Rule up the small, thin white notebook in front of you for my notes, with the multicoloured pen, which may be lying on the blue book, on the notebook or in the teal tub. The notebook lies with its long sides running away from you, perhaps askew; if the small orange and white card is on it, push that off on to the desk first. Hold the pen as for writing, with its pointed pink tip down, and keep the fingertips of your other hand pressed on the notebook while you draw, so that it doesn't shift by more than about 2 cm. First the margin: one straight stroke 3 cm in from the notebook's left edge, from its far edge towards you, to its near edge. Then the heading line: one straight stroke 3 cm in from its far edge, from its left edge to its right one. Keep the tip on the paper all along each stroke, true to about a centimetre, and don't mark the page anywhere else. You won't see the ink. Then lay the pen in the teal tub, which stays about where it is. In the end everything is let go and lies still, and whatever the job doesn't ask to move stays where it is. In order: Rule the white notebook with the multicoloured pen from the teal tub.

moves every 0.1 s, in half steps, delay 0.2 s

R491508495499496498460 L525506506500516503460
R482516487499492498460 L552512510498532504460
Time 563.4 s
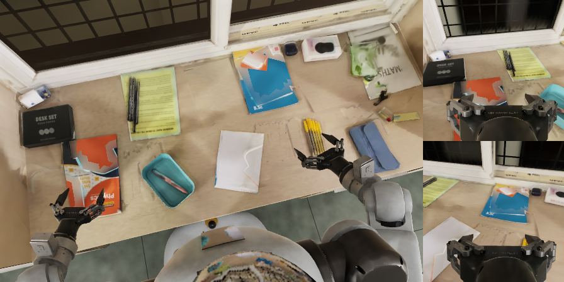C574 R579724319461560570588501548102e606678176 L412720281501556583600499500102e444671136

R475520482497490500460 L560518508497538505460e417468505
R477522480496490498460e537468501 L557520508497538505460e412468512
R476522483497490497460e541464503 L559522506495538504468
R477524480496488498460 L557520508497538505480
R477524480496490498473 L559516509497538505493
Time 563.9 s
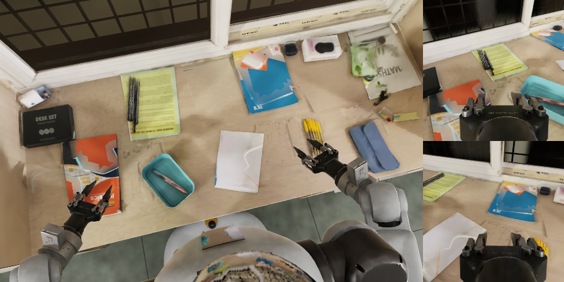C574 R574727316458561567584500554042e609675176 L425723283522558578596503471043e430666138

R478522482496490498487 L560516511497538505500
R475520482496490498500 L558516512497538505500
R476520483497490497500e526482507 L557518511497538505500
R475522482497490497500e528480509 L556516509498538507500
R477522480496490498500 L553516509498538504500
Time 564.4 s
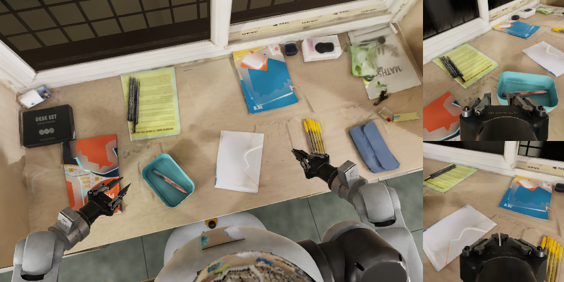C574 R568732312453564561579500561005e614672177 L441727285545562565579506440030e410664149

R478522482497490500500 L546516506498540504500
R478522482499490498500 L535518505497538505500
R477524480496490498500 L529516505497538505500
R475522482496490498500e524492517 L528514503497538505500
R476520483497490497500e525492518 L525516503498536507500
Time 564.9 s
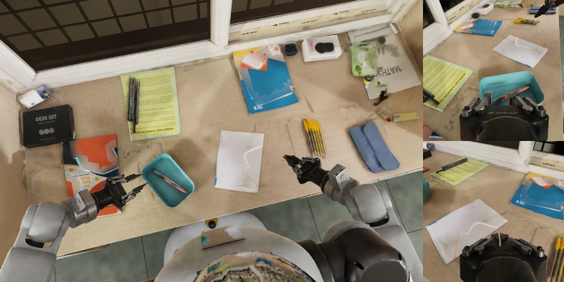C574 R562737307449566555573500568005e619669179 L455731287563566542549508413030e390661170

R478522482497488497500 L525516503498538507500
R478522482496490498500 L526516500497538505500e476518586
R478520482496490498500 L524514504498538507500
R477518485497490500500 L528514506498536507500
R479518486499492498500 L530510509498536504500
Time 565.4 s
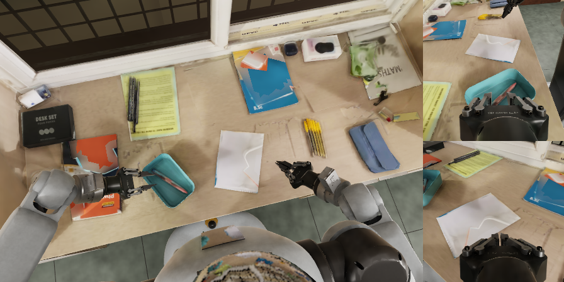C574 R556742303446569549567500574005e623668183 L461735286569570516516507402030e381662193

R482518487499492498500 L528512509498538504500
R482514487497494500500 L525514508498538504500
R484514487499494498500 L518518506497536505500e509522585
R484514487499494498500 L511520504497536505500e505508586
R485514491499494498500 L503524503497538505500
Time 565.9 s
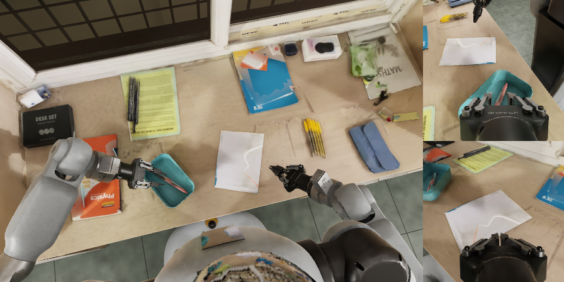C574 R552746300444570545562500578005e625668185 L468737287568573493484506401030e385676210

R487514493e515500516 L504526502497538505500
R489510493 L503524503498530504500e496474575
R492508491 L498520501498524504500
R496506495 L497518500498518504500
R497504497 L501514502498510501500
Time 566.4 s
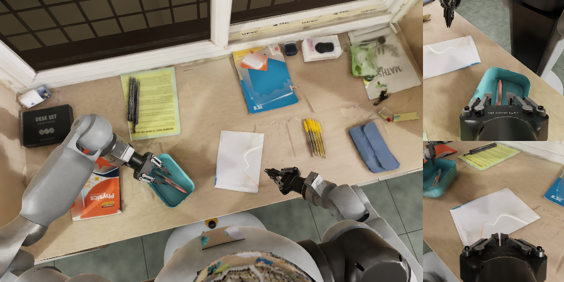C574 R548748298443570543560500580005e627668187 L469743287558576470452502412030e386675230

R499504498 L501512502
R499502498 L503512500498502501500e491474520
R499502498 L503510500500504500500e489466524
R496504498 L497510500
R496502498 L497508500
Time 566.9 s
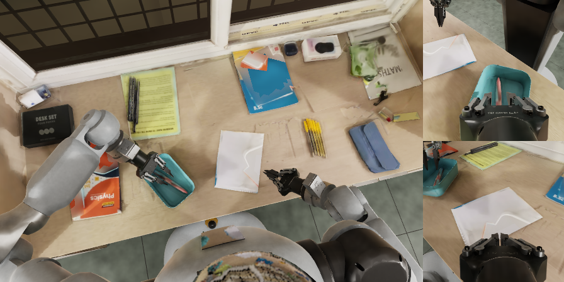C574 R548749297443570542560500580005e627668187 L470746287556576467447501415030e386672236

R500500500 Le498492507
Le498492507
hold
hold
hold
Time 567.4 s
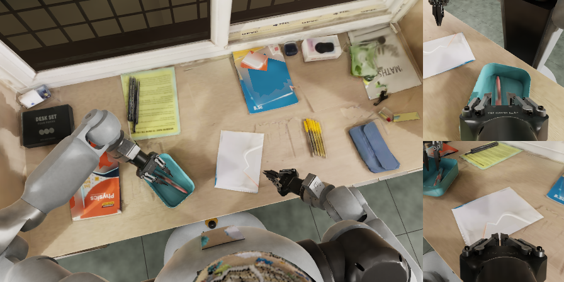C574 R548749297443570542560500580005e627668187 L470747287555576466447501415030e385669238

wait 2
L502504499
L503508497
L505512496e496482514
L505510496e494474518
L500508497
L503510497
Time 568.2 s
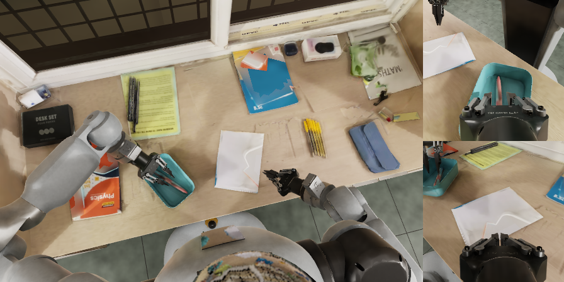C574 R548749297443570542560500580005e627668187 L470749287556576466447501415030e385667239

L505512496
L505508496e497480515
L506508495e495474519
L500510497
L503510495
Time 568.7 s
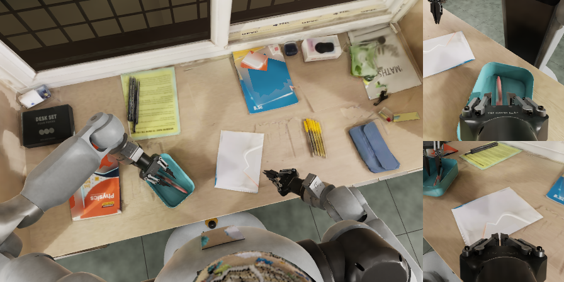C574 R548749297443570542560500580005e627668187 L471751287556576466447501415030e384665241

L503506497
L505508496
L506512495500502503500e500486516
L508512494e501484517
L505506496
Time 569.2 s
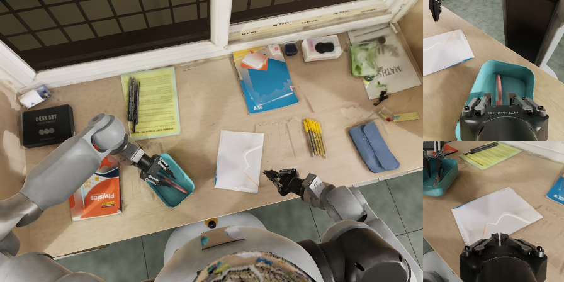C574 R548749297443570542560500580005e627668187 L472753286555576466447501415030e384663242

L505506496
L507508497
L509512495
L506510495e500490510
L503510497e500488510
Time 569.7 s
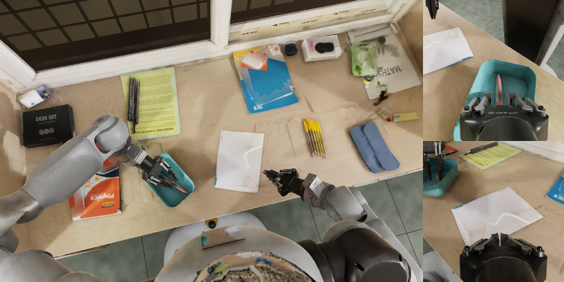C574 R548749297443570542560500580005e627668187 L473755285554577466446501416030e384661244

L500510500
L503510497
L503512497
L503514497
L502512499
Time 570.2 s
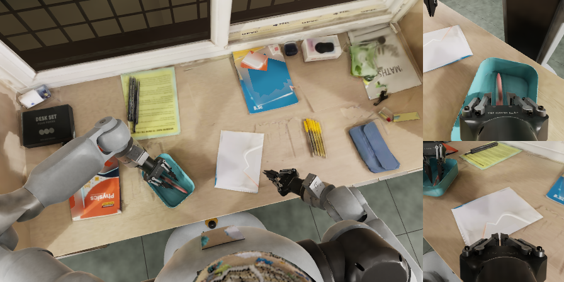C574 R548749297443570542560500580005e627668187 L473757285554577466446501416030e384661246

L502512499
L502512499e502494509
L503512497e502494509
L500500500
hold
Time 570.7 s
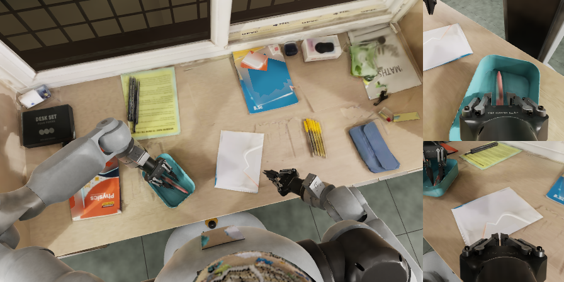C574 R548749297443570542560500580005e627668187 L474759285555576466446501416030e385661247

L500500500
hold
hold
L502498499502500499469
L502496499502500499469
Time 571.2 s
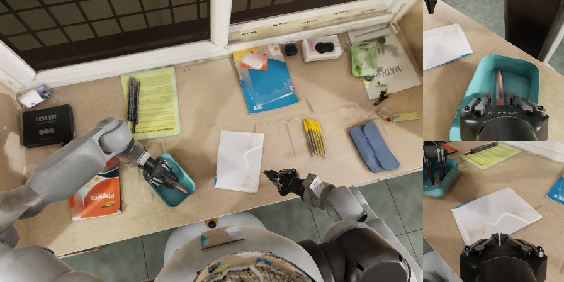C574 R548749297443570542560500580005e627668187 L473759286554577466446501416030e385660247

L500496497500500500480
L502496499500502500487
L502496499500502500487
L503496500500500500487
L503482500
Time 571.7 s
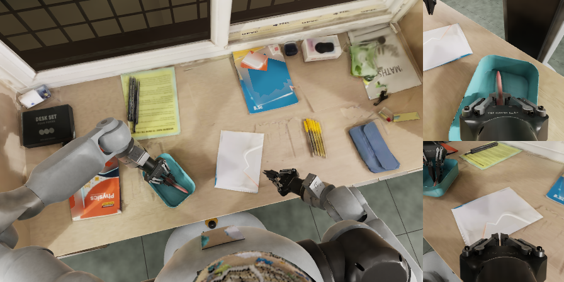C574 R548749297443570542560500580005e627668187 L473758285554577466446501416013e385660247

L503468500
L501446502e488470497
L503430500e485464494
L500428500
L503432497
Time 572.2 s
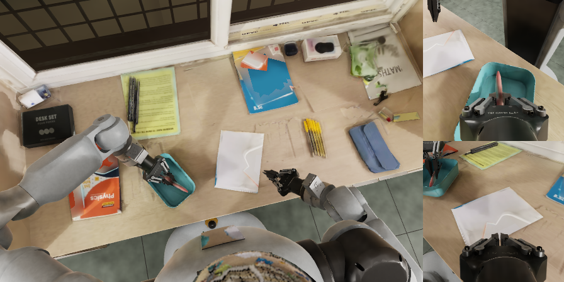C574 R548749297443570542560500580005e627668187 L473749285554577466447500415013e383656246

L503460500
L503486500
hold
hold
R489506506500498500500 L515500516514508499490
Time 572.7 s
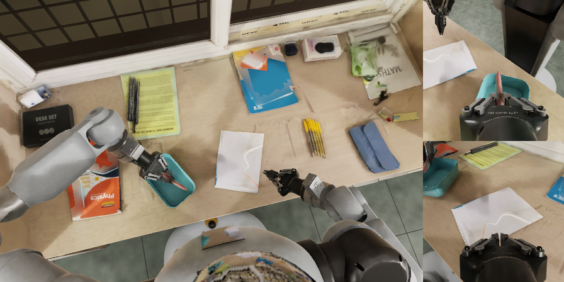C574 R548749297443570542560500580005e627669187 L473740286554577466446501416013e381652245

R482512512 L528500534528516500490
R477516516 L538496541534520501490
R477516516 L541494541534520501490
R480514513 L540496540534520501490
R483512511 L540494540534522501490
R485514510 L540494540534522501490
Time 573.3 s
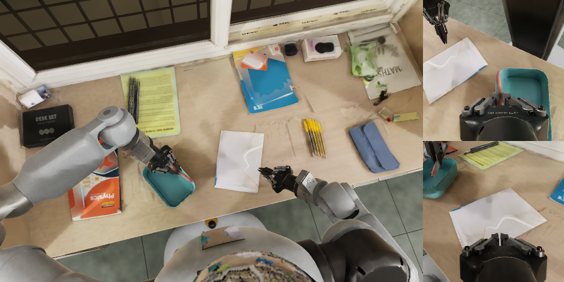C574 R543753300443570542559500581005e626674192 L480741296549585482434522428013e383652249

R485514510497498500500e506516523 L540496540536520500490
R488512507e506512523 L540496537534520501490
R489510509 L540498534532520502490
R491512505 L542498536534520501490
R494512505 L539498536534520501490e512520508
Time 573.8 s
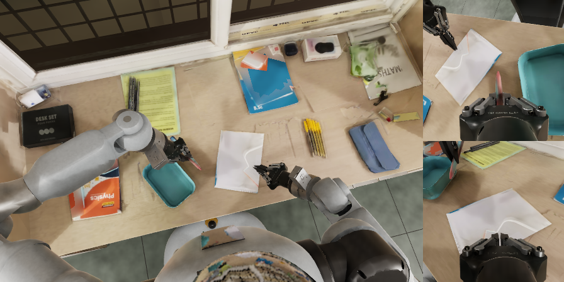C574 R540755302442571541559501581005e626678195 L488741306545589500423539449013e385653253

R495510504 L539500533531520501490e512524508
R496508501 L542498536533520499490
R496508501 L540496540534520501490
R496508501 L539500533532520502490
R498508501 L540500534532520502490
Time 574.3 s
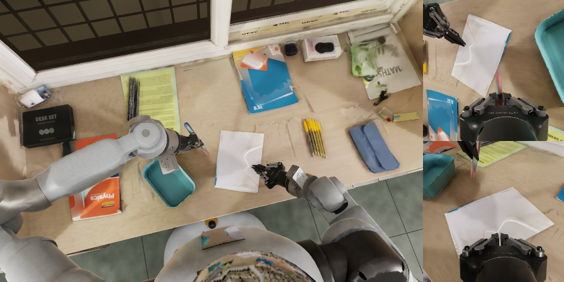C574 R539758303442571541558501581005e626680197 L498740319546586522415550481013e388657256

R498508501 L539502533531520501490
R498508501 L539500536531520501490
R498506501e509496508 L534504536532518502490e514526504
R500506500e509494508 L536504538532518502490e517528505
R499506498 L536504535530518502490
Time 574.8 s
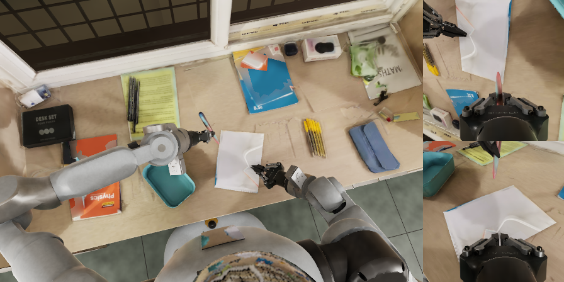C574 R539760304442571541559501581005e626681198 L507740330549577540414549513013e392660259

R499504498 L522502524518510501490
R499504498 L517506517516508500490
R500506497 L519506521518510501490
R500506497 L519508518516510500490
R500506497 L510506512508506501490
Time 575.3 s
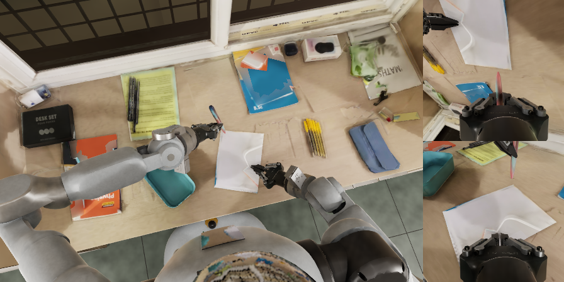C574 R538760304442570541559501581005e626681198 L514740337554568549416543532013e394664260

R500506497 L506512508506504501490
R502508496 L507514505506504501490
R503508497 L505518503
R503508497 L505514503503502500490
R502508496e511492507 L505512503
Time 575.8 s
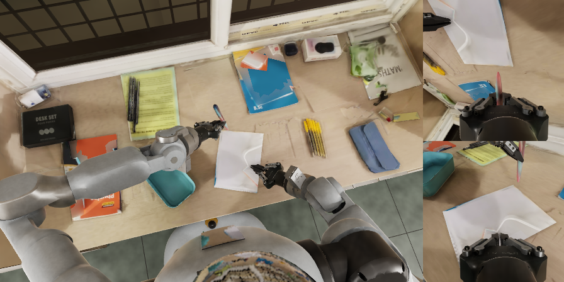C574 R538760304442570541558501581004e627681199 L515742339556566551417541538013e396666261

R503508495e511492507 L505514503503502500490
R503508495 L507510505504502499490
R503508495 L504510502
R503508495 L502506499
R503508495
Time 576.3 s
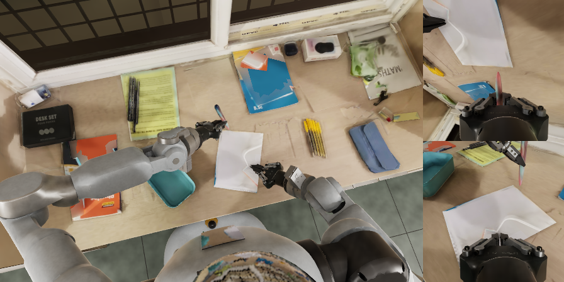C574 R538760304442570541558501581004e627680199 L516744341556564552418540540013e397667262

R503508495
R503508495
R503508495
R503508495
R503508495
R503508495
R503508495 L502504499
R503508495 L502510496
R503508495 L501512494
R503508495 L499510496
R503508495 L499508498
R503508495 L500508500
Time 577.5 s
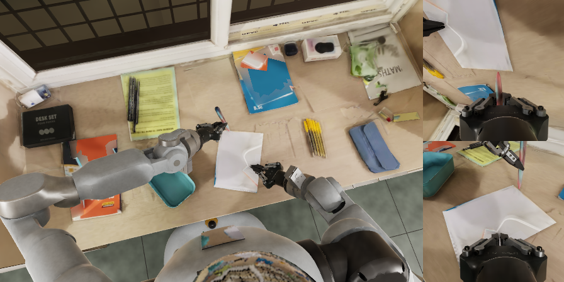C574 R538760304442570541558501581004e627680199 L517746340557564552418540541013e397668262

R503508495 L500510500
R503508495 L498510501
R503508495 L498510501
R503508495 L498508501
R503508495 L500500500
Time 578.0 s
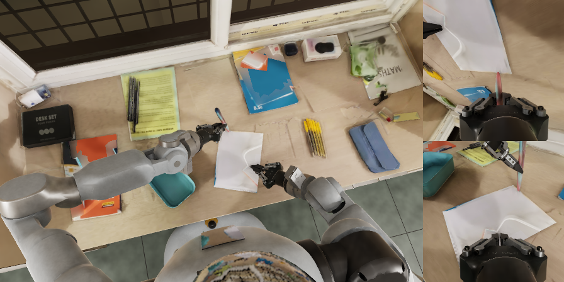C574 R538760304442570541558501581004e627680199 L517748340557564552418540541013e398669261

R503508495 L500500500
R503508495
R503508495
R503508495
R503508495
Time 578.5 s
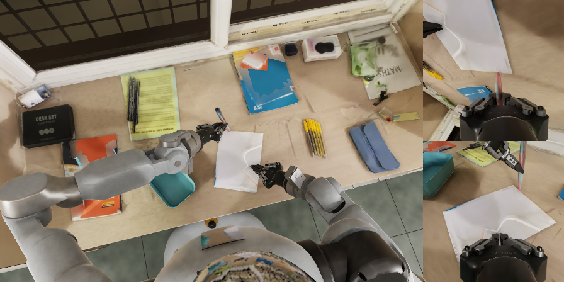C574 R538760304442570541558501581004e627680199 L517748340557563552418540541013e398669261

R503508495 L499504498
R503508495 L499508498
R503508495 L496506488
R503508495 L491506476
R503508495 L487506462
R503508495 L488506453
R503508495 L491506451
R503508495 L494506448
R503508495 L494506448
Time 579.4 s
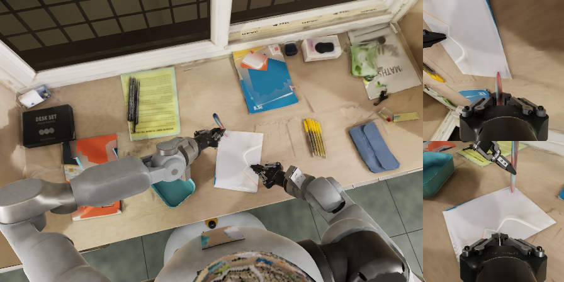C574 R538760304442570541558501581004e627680199 L515748333556563553418539541013e395669257

R503508495 L494506448
R503508495 L494506448e485508468
R503508495 L494506448e485510466
R503508495 L493506449
R503508495 L494506451
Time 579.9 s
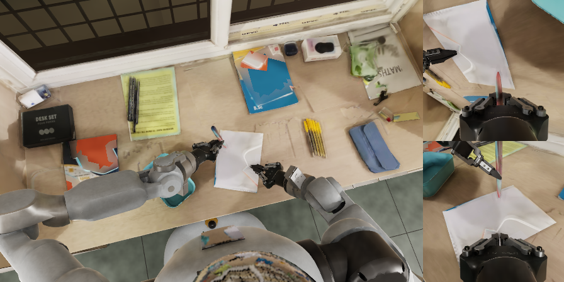C574 R538760304442570541558501581004e627680199 L514748322557563553418539541013e391669251

R503508495 L494506451
R503508495 L494506448
R503508495 L493506449
R503508495 L493506449
R503508495 L493506449
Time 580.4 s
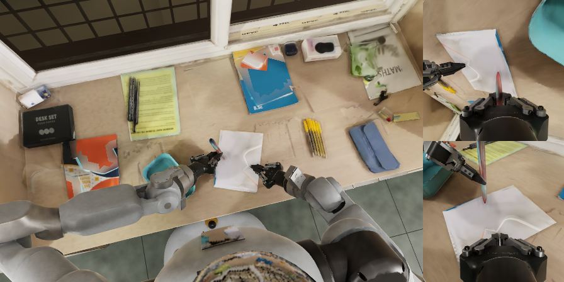C574 R538760304442570541558501581004e627680199 L512748312557563553418539541013e389669246

R503508495 L493506449
R503508495 L494506448
R503508495 L491506448e490504465
R503508495 L491506448e488504463
R503508495 L491506451
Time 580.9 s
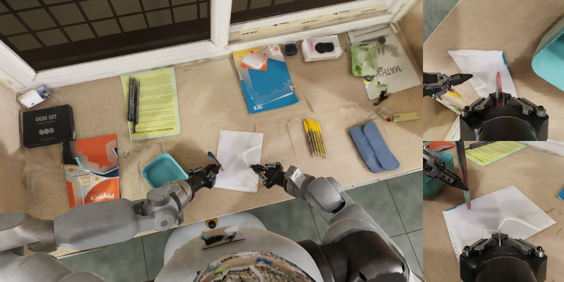C574 R538760304442570541558501581004e627680199 L511748300557563553418539541013e386669240

R503508495 L494506451
R503508495 L494508454
R503508495 L495506465
R503508495 L494506474
R503508495 L494506477
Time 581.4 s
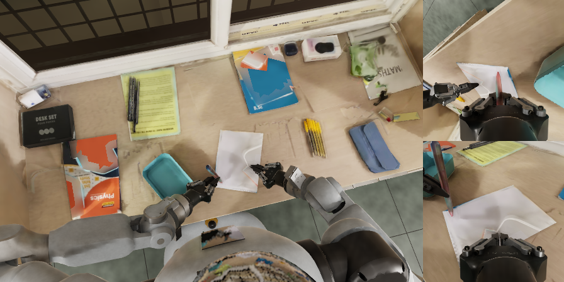C574 R538760304442570541558501581004e627680199 L510748291557563553418540541013e384669234

R503508495 L495488481
R503508495 L496468488
R503508495 L500470497
R503508495 L503484503
R503508495
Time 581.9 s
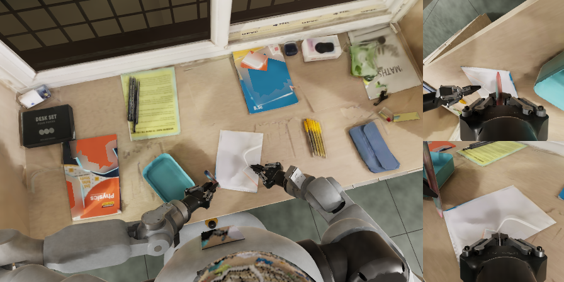C574 R538760304442570541558501581004e627680199 L509746287556564552418540541013e383667232

R503508495
R503508495
R503508495
R503508495
R503508495
R503508495
R503508495
R503508495 L508494529
R503508495 L515490557
R503508495 L514488566
R503508495 L509496565
R503508495 L509500569
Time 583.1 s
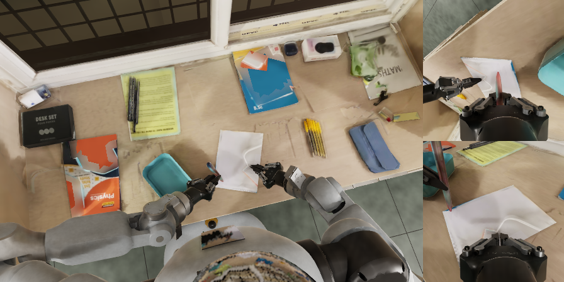C574 R538760304442570541558501581004e627680199 L511743294557564552418540540013e384668236

R503508495 L508502568e516514523
R503508495 L507502566e516514520
R503508495 L507504569
R503508495 L507502569
R503508495 L501504571
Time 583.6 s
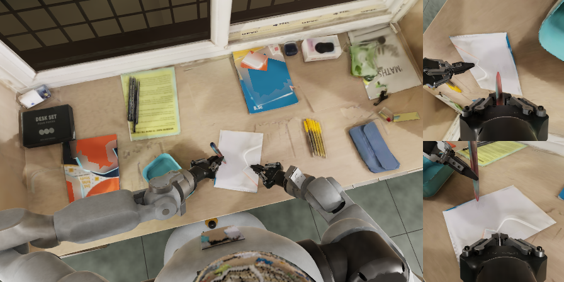C574 R538760304442570541558501581004e627680199 L513743310557564552418540541013e388670243

R503508495 L498506571
R503508495 L494504566
R503508495 L482508561
R503508495 L470512562e501502502
R503508495 L466512560e502502499
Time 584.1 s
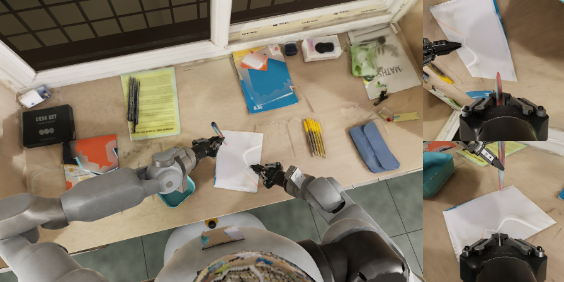C574 R538760304442570541558501581004e627680199 L514743327557564552418540541013e391670250

R503508495 L481520533
R503508495 L493528508
R503508495 L500528497
R503508495 L500526497
R503508495 L503516497
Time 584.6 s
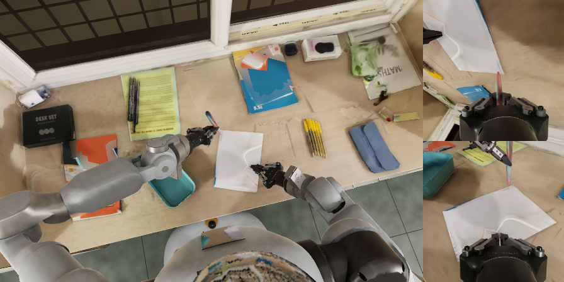C574 R538760304442570541558501581004e627680199 L509747336557564553418540541013e392671251

R503508495 L505512496
R503508495 L516508495
R503508495 L526506494
R503508495 L535506490
R503508495 L540506489
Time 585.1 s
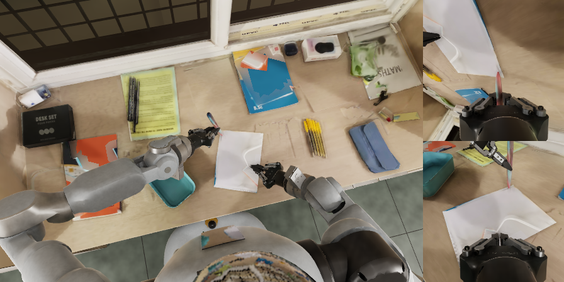C574 R538760304442570541558501581004e627680199 L511748336557563553418539541013e394673252

R503508495 L542506489
R503508495 L542506489
R503508495 L542506492
R503508495 L544506491e529528507
R503508495 L542506489e528528506
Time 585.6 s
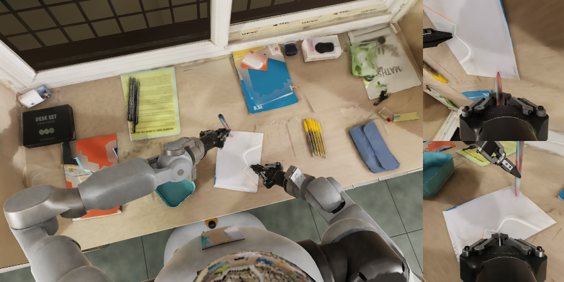C574 R538760304442570541558501581004e627680199 L522748334557563553418539541013e400677256

R503508495 L541506490
R503508495 L541506493
R503508495 L541506493
R503508495 L541506490
R503508495 L541506490
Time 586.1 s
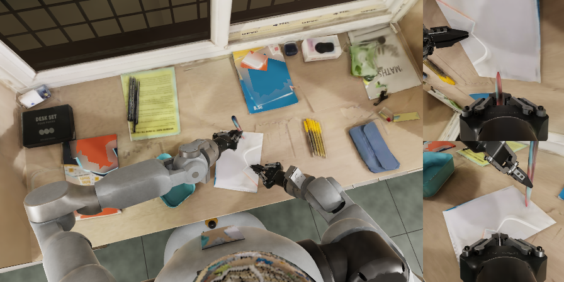C574 R538760304442570541558501581004e627680199 L533748333557563553418540541013e407683260

R503508495 L541506490
R503508495 L539508492
R503508495 L542506492
R503508495 L541506490
R503508495 L525506493e520516499
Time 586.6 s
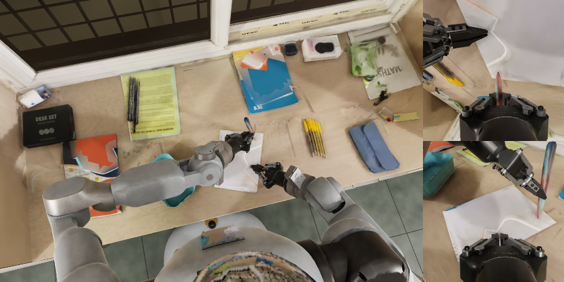C574 R538760304442570541558501581004e627680199 L542748331557563553418540541013e414686263

R503508495 L515508496e512514496
R503508495 L513506497
R503508495 L512482496
R503508495 L507456497
R503508495 L507460499
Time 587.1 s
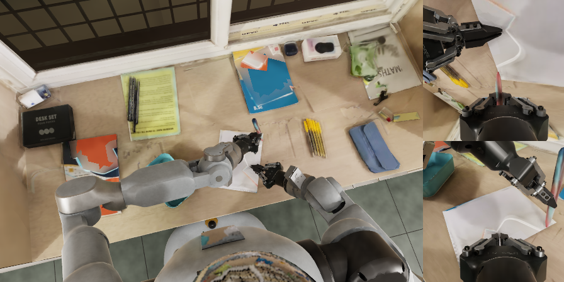C574 R538760304442570541558501581004e627680199 L547748330556564552417539540013e419689264

R503508495 L506484498
R503508495 L502502496
R503508495 L502504496
R503508495 L502502496
R503508495 L502502496
R503508495 L502502496
R503508495 L502502496
R503498497 L475496482487498503490
R500488500 L449490469475494507490
R500486500 L456480484484494505490
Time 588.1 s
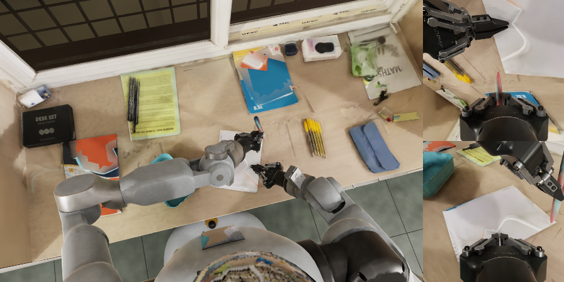C574 R538760304442570541559501581004e628680199 L547743329556565551417540539013e419687265

R503466495 L461480480483494504490
R516450487 L445488467473492508490
R512456490 L456482484482494507490
R516458487503500500540 L458484483482494507490
R521452481501500502540 L442492469473492508490
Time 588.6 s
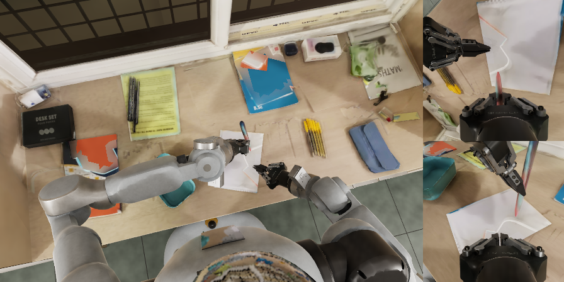C574 R541753302443571541559501581004e630675197 L534740321548579538412542525013e412684263

R516460485500498500540e521454491 L455488485482494507490e484494490
R520460487502498499526e521452491 L456490484482494507490e485494491
R526454482502498499515 L447494469472492507490
R520464484500498500506 L453492484482494507490
R519462485 L455492485484494505490
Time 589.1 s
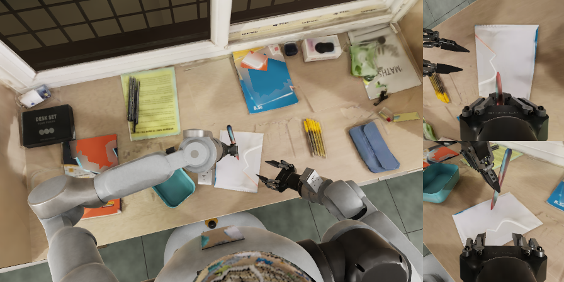C574 R546744299443571541559501581056e633666193 L523740313541588523409539512013e409681263

R525454480 L445496467473492508490
R520462484 L453494486482492507490e476458512
R508484494 L454496488482494507490e473450514
R499494498e508486504 L439502472475492510490
R496496501e511486507 L449502484481492508490
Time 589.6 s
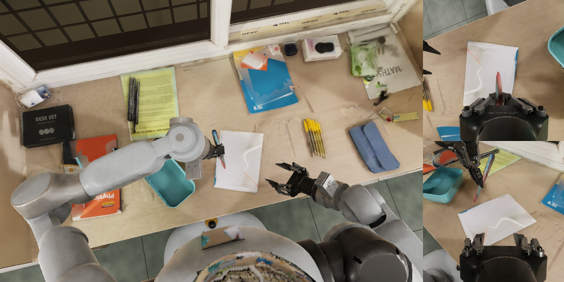C574 R551736294443571541559501581059e633656187 L510738305535594505406535498013e403673264

R497496500 L452502482479494506490e479456509
R497496500 L442502475473492508490e476444512
R497496500 L447504489482492509490
R496494501 L451506483481492508490
R496496501 L442504469473492508490e483456504
